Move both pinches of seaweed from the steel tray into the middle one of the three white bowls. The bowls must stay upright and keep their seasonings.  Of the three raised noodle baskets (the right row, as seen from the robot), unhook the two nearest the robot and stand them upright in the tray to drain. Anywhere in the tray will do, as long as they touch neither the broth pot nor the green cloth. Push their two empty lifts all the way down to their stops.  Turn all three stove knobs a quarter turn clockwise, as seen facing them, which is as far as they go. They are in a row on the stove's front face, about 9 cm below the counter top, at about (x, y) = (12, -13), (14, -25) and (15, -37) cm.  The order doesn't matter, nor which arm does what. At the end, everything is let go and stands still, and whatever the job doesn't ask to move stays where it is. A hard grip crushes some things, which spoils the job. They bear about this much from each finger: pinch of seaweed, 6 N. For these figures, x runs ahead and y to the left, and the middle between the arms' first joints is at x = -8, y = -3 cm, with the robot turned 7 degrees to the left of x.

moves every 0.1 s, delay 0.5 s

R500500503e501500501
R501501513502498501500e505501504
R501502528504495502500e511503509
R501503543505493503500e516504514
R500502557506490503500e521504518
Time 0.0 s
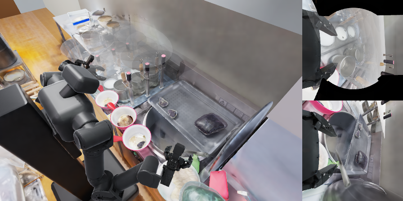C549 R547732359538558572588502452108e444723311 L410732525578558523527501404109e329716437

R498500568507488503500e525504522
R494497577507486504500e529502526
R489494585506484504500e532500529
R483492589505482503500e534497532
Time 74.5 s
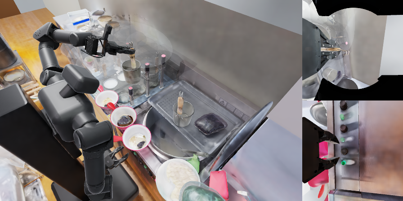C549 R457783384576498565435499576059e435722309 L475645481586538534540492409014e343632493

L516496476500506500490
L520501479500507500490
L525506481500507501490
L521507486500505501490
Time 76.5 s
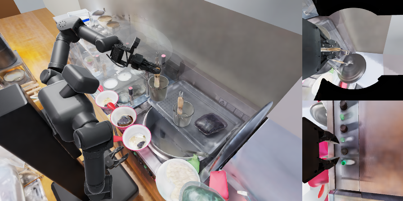C549 R457783384576498565435499576059e435722309 L516654443591538485486494401014e384621492

L508539504
L503541506
L500535504
L499529502
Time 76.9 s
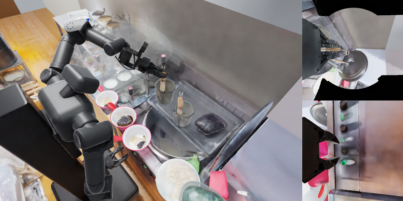C549 R457783384576498565435499576059e435722309 L525663441590538477478495403014e391625492

L500519503
L501516504
L501511504
L500509504
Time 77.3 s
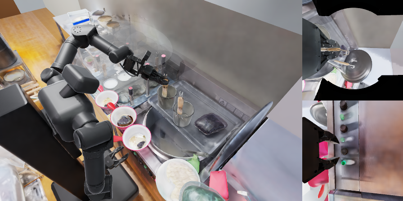C549 R457783384576498565435499576059e435722309 L527677441589538476476494403014e395631493

L500509505501499501533
L500510505501499502533
L498508505500499502528
L496505505500498501511
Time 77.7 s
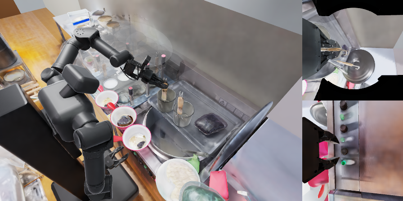C549 R457783384576498565435499576059e435722309 L527682440589538475476493403014e396634493

L486494508
L477485510
L474475513
L472472511
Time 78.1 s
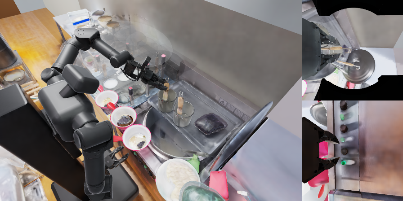C549 R457783384576498565435499576059e435722309 L527682440589538475476494403043e395634494

L484483508
L495496505
L499505503
L499505503
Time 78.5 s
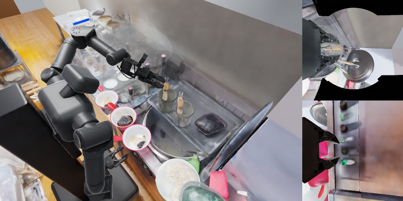C549 R457783384576498565435499576059e435722309 L519676443589538476477494403046e388632495

L499505504
L499506504
L500504503
L500502502
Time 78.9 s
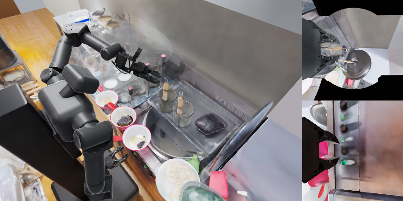C549 R457783384576498565435499576059e435722309 L515670444590538476477494403046e382629496

L500502502
L501501501
L501501501
hold
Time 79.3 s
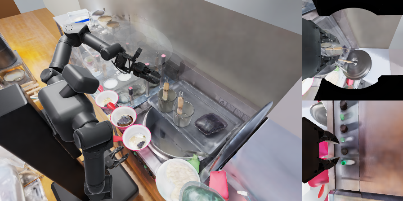C549 R457783384576498565435499576059e435722309 L515671444589538476477494403046e382630496

hold
hold
hold
L493498513500498502484
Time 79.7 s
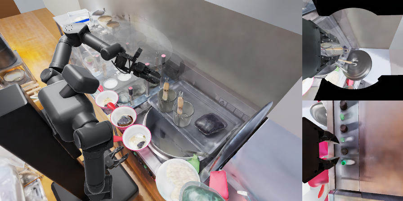C549 R457783384576498565435499576059e435722309 L515672445589538477477494403046e382630496

L486495527501495504484
L484491532501493503488
L484491531502493503478
L483493531502494504481
L485492531501494503487
L487492533501493503484
